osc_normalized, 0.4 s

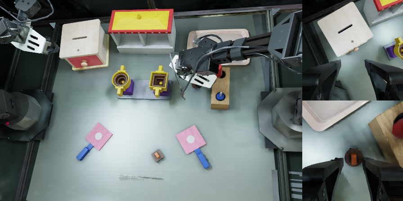R 128 -169 33, 19 -10 -98, -54 -84 -1, 29. L 165 276 231, 39 -18 -90, -42 -91 1, 43. Camera -241 -192 854, 33 20 -92, 7 -98 -18

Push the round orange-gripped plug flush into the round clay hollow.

[0.000, 0.000, 0.004, 0.000, 0.000, 0.000, 0.07, 0.000, 0.000, 0.000, 0.000, 0.000, 0.000, -0.38]
